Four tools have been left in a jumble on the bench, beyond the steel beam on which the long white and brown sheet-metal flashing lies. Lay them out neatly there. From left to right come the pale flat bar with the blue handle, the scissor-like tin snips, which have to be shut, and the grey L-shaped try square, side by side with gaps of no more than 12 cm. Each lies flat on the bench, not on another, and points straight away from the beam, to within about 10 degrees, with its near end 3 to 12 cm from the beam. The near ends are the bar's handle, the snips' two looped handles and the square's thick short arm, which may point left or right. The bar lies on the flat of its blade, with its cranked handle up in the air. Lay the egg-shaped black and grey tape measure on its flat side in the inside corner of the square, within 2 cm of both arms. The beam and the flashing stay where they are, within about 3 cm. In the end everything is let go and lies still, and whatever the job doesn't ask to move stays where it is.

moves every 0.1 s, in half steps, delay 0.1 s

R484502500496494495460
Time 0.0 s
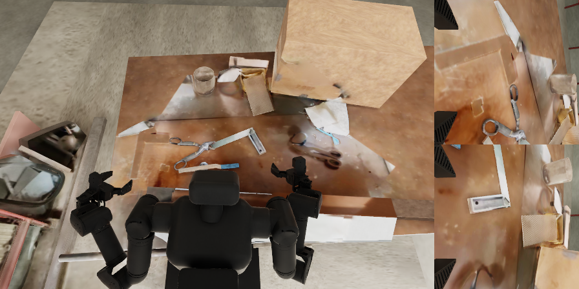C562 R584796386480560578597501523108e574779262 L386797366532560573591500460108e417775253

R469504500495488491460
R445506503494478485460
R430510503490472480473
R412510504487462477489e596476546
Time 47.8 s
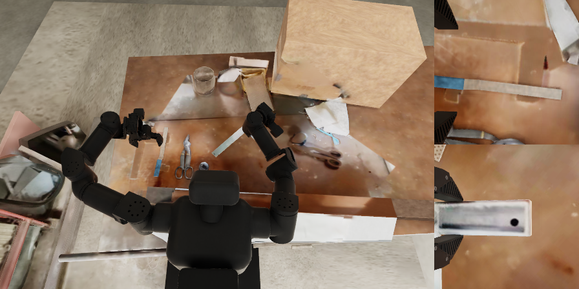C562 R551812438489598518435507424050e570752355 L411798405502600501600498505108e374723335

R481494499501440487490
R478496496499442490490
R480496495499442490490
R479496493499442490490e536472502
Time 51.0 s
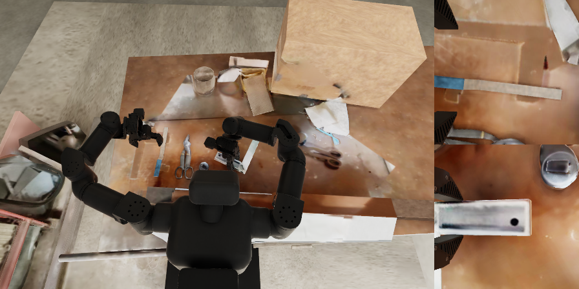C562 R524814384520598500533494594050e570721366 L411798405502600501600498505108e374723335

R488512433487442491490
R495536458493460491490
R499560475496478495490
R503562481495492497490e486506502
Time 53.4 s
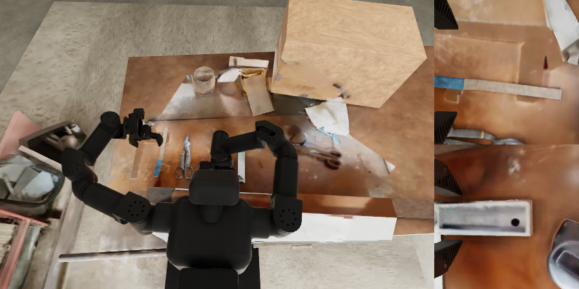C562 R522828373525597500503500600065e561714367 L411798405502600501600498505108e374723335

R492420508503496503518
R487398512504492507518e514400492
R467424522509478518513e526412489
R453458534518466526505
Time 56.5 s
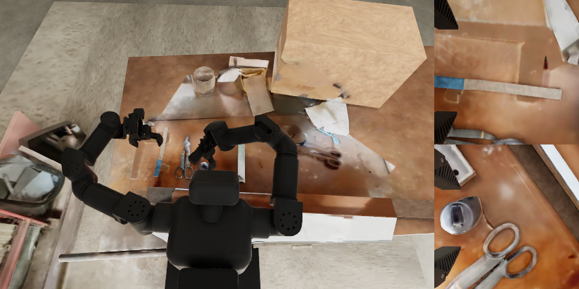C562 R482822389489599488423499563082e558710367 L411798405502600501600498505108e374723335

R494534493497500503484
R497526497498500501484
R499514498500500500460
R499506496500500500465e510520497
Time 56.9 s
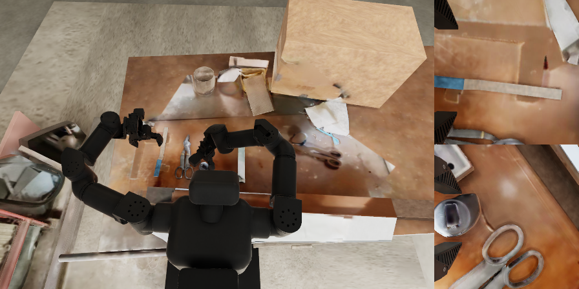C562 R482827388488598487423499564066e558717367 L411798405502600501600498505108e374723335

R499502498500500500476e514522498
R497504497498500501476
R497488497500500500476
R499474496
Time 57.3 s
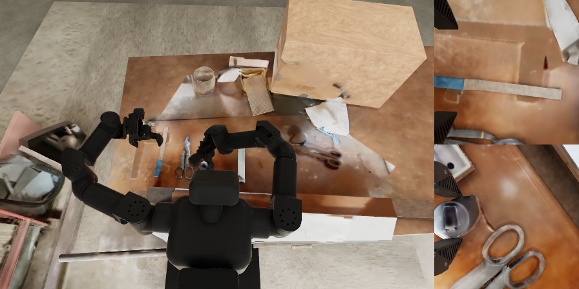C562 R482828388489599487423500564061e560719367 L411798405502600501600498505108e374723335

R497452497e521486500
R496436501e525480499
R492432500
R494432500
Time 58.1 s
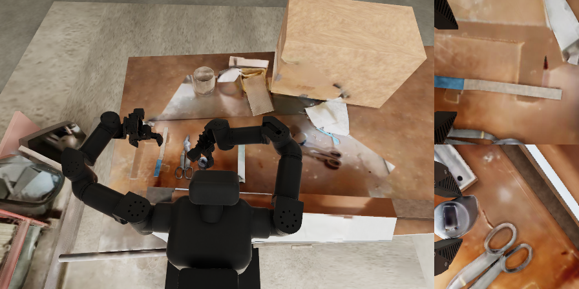C562 R482812388489599487423500564061e566712367 L411798405502600501600498505108e374723335

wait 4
R519500503500498500490
R539500506502496499490
R570502514505494496490
R587502515505492496490
R609502519507492494490
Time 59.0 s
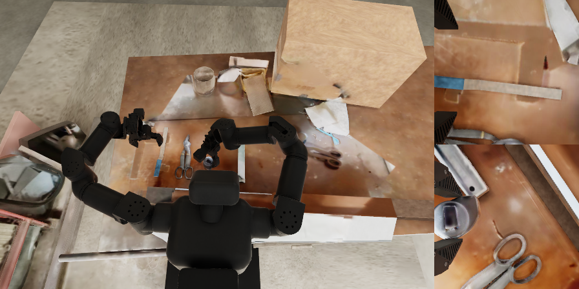C562 R494812389491599489420499560061e574710365 L411798405502600501600498505108e374723335

R622502520507490494490
R617514519507490494490
R611528519507492494490
R567546508503496495490
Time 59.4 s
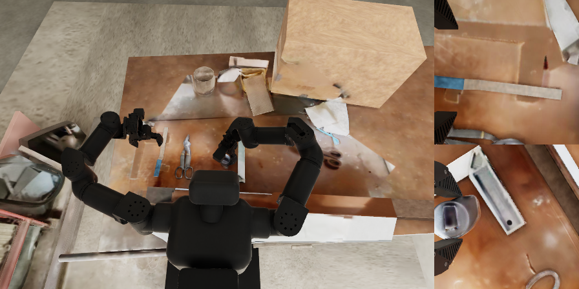C562 R515814393495600493416500555061e585708361 L411798405502600501600498505108e374723335

R528560503
R506554498
R503544497
R500530500
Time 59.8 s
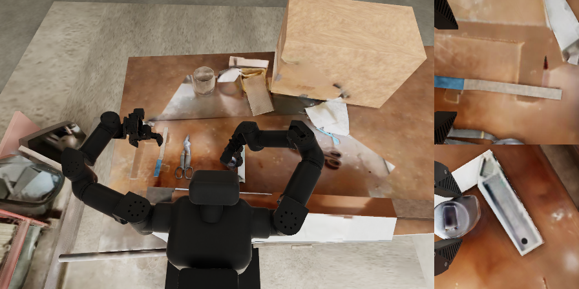C562 R521825394497600494416501554061e587712360 L411798405502600501600498505108e374723335

R499524498
R500514500500498500514
R500506500500498500514
R502506499500500500511
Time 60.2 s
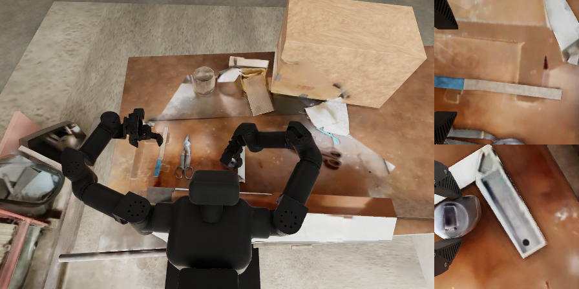C562 R521827394497600494415500553066e586713361 L411798405502600501600498505108e374723335

R502504499500500500505
R502504499
R502504499
R502504499
R502504499
hold
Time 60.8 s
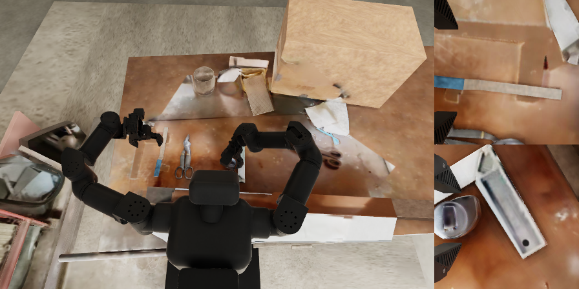C562 R521828394497600494415500553074e586713361 L411798405502600501600498505108e374723335

hold
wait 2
R500480500
R500460500
R497430503501500502534
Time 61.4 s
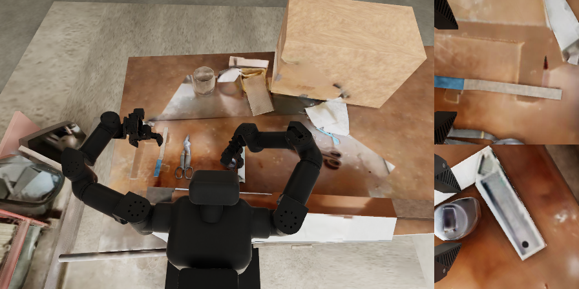C562 R521825393497600493415501553074e588711360 L411798405502600501600498505108e374723335

R497412505501500502534
R498400507502500501526
R495398505502500501511
R495414505
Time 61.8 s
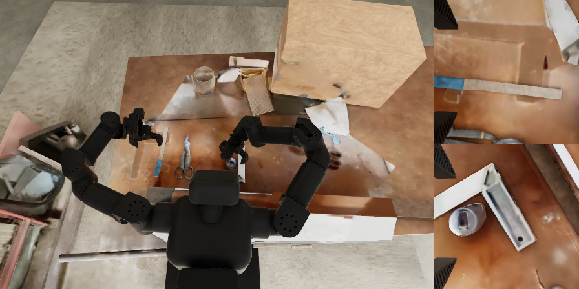C562 R521806393496600493415501553108e591704358 L411798405502600501600498505108e374723335

R497432505
R499464502
R499486502
hold
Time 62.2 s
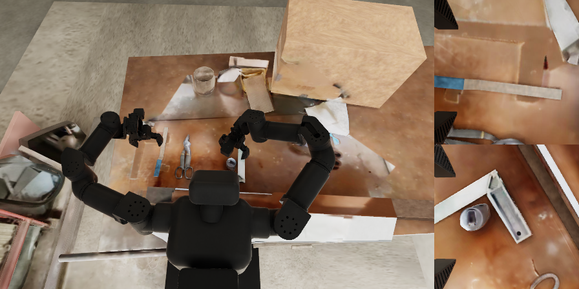C562 R521798394496600494415500553108e593699356 L411798405502600501600498505108e374723335

hold
hold
hold
hold
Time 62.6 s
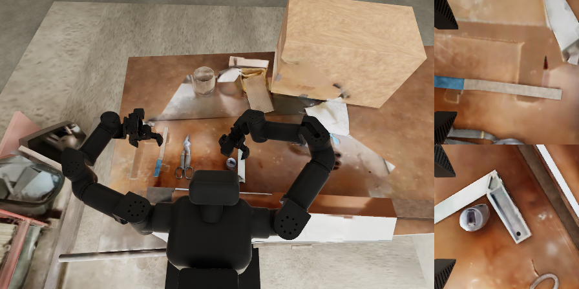C562 R521798394496600494415500553108e593699356 L411798405502600501600498505108e374723335

hold
hold
hold
hold
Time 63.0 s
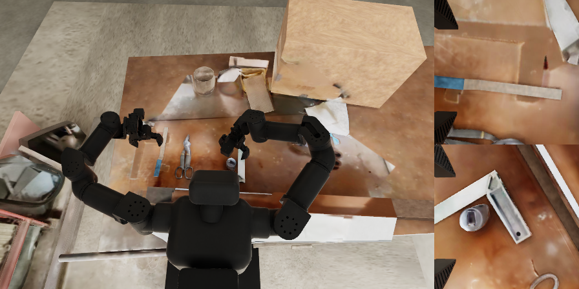C562 R521798394496600494415500553108e593699356 L411798405502600501600498505108e374723335

hold
hold
hold
hold
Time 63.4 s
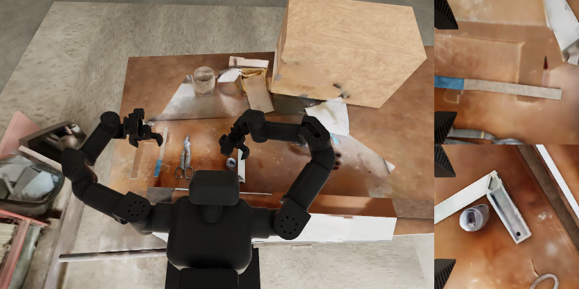C562 R521798394496600494415500553108e593699356 L411798405502600501600498505108e374723335

done
